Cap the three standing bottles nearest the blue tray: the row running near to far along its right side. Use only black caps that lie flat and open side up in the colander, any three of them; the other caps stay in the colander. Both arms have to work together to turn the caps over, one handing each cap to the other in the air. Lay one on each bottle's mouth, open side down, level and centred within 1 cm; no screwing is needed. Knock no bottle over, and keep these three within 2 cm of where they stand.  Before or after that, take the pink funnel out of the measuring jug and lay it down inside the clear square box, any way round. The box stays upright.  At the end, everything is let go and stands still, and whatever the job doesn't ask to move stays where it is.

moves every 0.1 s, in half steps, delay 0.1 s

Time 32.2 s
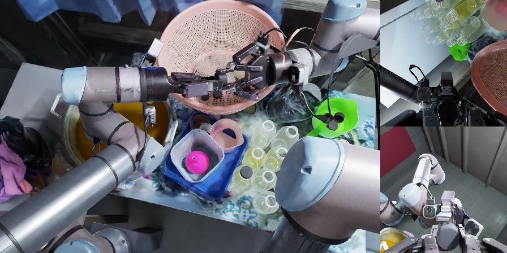C571 R506644326406478474496431573032 L505647325593533515466569564040

R618544511517500441490 L409524543501504507500
R607550489523500419490 L421558586503510530500
R593550472527502405490 L436584623504516548500
R571552459530502397490 L454600640505524571500
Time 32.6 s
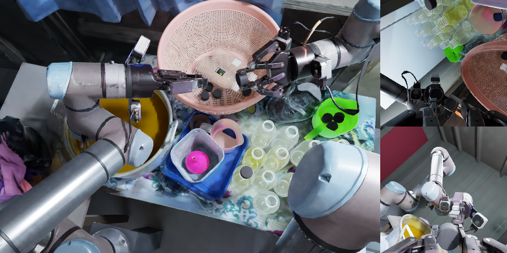C571 R518650327404499472481429568032 L496649330592537514463567565040

R555550450530504394490 L465606643505528588500
R542548445532504392490 L471610635506532598500
R534544442533504391490 L473612622505536604500
R530542440533504391490 L474618605505538606500
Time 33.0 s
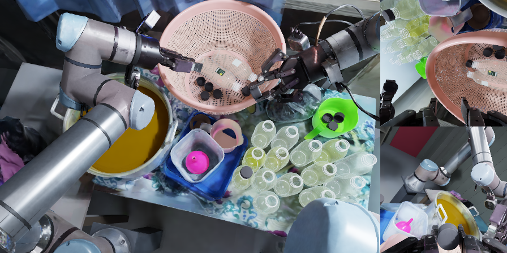C571 R525656320413543474451437560032 L491662348575565507450551570040

R527542437533504391490 L476622595505538606500
R528540436533504391490 L476638584507538608500
R528540433533504391490 L478650577507538608500
R529546428533504391490 L482670566504534599500
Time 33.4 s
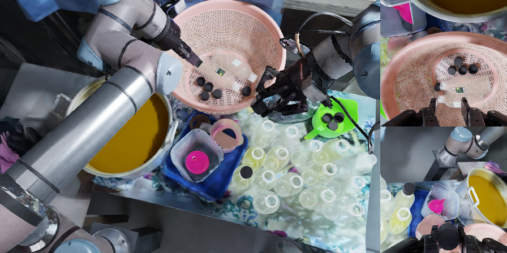C571 R528662312442580482426458552032 L489678360540592500444525579040

R530552423535502393490 L485686555504532591500
R527572423530502408490 L490684539503522565500
R523588425525502423490 L493680525502516544500
R515588440518502448490 L497650514502510526500
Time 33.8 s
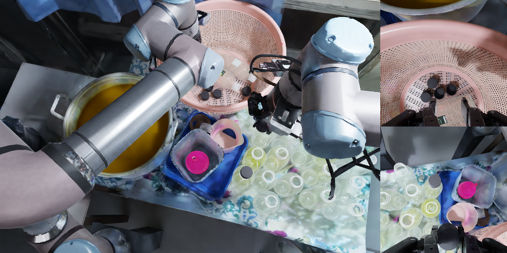C571 R531670303482598494414487549032 L487699367503600499449503586040

R509584454511502468490 L498624507501506513500
R506560471506502483490 L499586501501502507500
R504538483503500492490 L499554501
R500520492 L499530499
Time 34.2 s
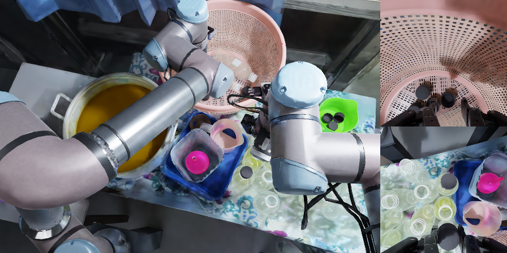C571 R533679297499600499413500549032 L487714369495600500452498588040

R500508497 L499516499
L499508499
L500504500
hold
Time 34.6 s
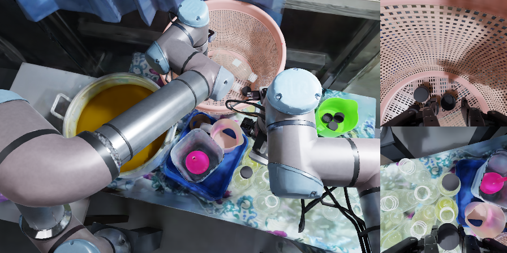C571 R533681296500600499413500549032 L487717369495600500452498588040

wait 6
R496510493 L500514500
R492518485 L497530500
R490530480 L497542500
R486538475 L494552500
R488542478 L494552500
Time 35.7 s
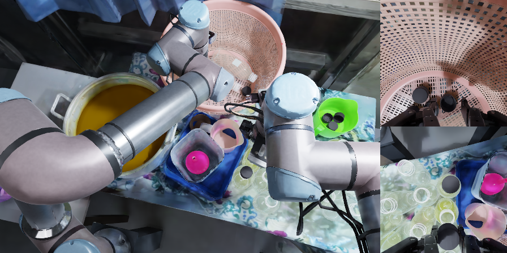C571 R532683295500600500413500549032 L487720369495600500452498588040

R489544483 L494552500
R495538488 L494550500
R496534493 L494546500
R497524497 L497542500
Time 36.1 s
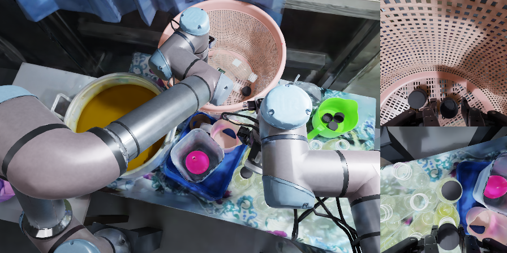C571 R531688292500600500413500549032 L486726369495600500452498588040

R499516499 L499538501
R500510500 L503532503
R500506500 L507528505
L508522506
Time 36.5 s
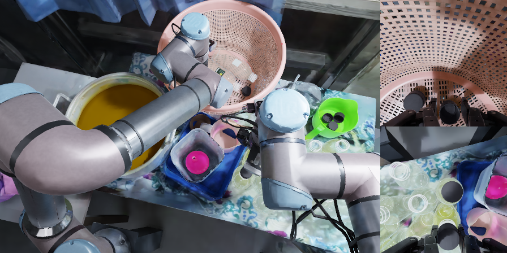C571 R531690292500600500413500549032 L487730369495600500452498588040

L510518508
L510510508
L507506505
L504504502
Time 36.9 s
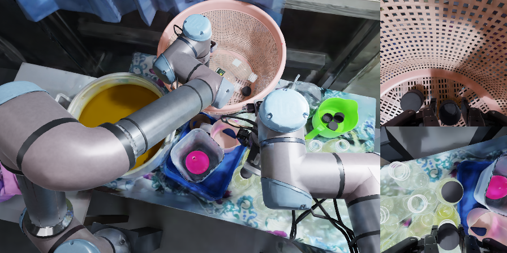C571 R531690292500600500413500549032 L487733370494600500452498588040

hold
hold
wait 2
R500498500501500501520 L500500500500500500460
R500498500501500501520 L500500500500500500460
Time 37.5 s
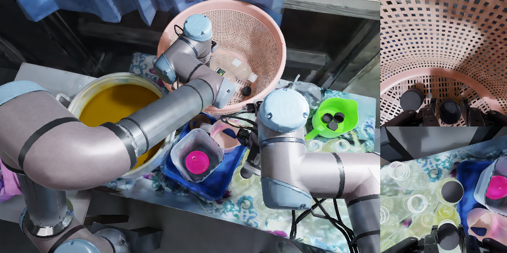C571 R531690292500600500413500549032 L488733370495600500452498588040

R500498500500500500520 L500500500500500500460
R500498500500500500520
R500480500500500500517 L500482500500500500468
R500462500 L500464500500500500468
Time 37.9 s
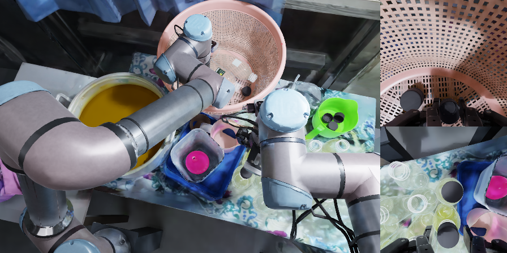C571 R531690292500600500413500549051 L488733370495600500452498588032

R501434504 L503424500500500500468
R500410508500500503500 L506386500
R500396527496500520500 L507346502500500497490
R502388544491500535500 L507318502500500494490
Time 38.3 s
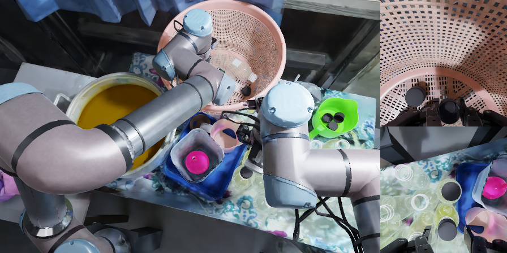C571 R531686292500600499413500549051 L488728370494600499452498588032

R501396564486500556500 L507296499500494476490
R504406578481502571500 L507284499499488460490
R503422586478502585500 L509286486499478436490
R504432591476502592500 L514292474499472419490
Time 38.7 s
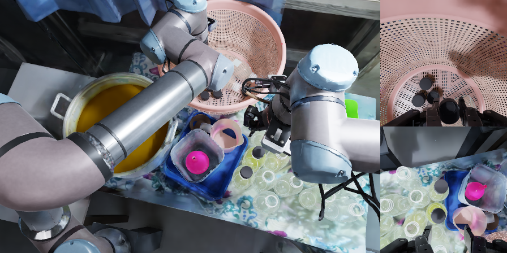C571 R531672299479598493414485549052 L489704370502600499450502587032

R506442589474502597500 L522310456499468407490
R505448588474502599500 L525328439499466401490
R506450587473502601500 L529346422500466397490
R506452584473502601500 L531360409499466395490
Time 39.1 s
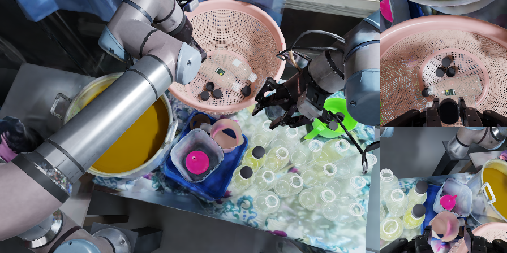C571 R531665309443581483426459553052 L492681366538592501443522579032

R505452585473502604500 L535372393499466395490
R502450585473504604500 L536380380498468394490
R492446586471504605500 L540384360499468395490
R482442587471504605500 L542388345498468397490
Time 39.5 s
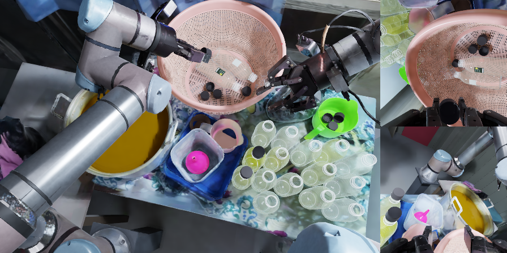C571 R531659319415547475448438559052 L497666355573567510447547571032

R454438574471504605500 L541396340498474412490
R431436563470504603500 L541402338498478426490
R398440537475504585500 L535416357500486446490
R376444513480504567500 L526432384500490465490
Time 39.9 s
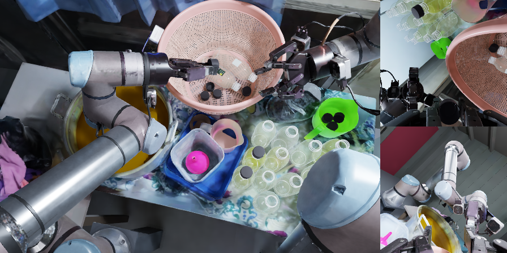C571 R526652327404503472478429567052 L503654338591537520459564565032

R373454497485502543500 L516454423500496479490
R376462483492502527500 L509472454501498489490
R397472483495500513500 L504484475
R417480481497500506500 L501492489
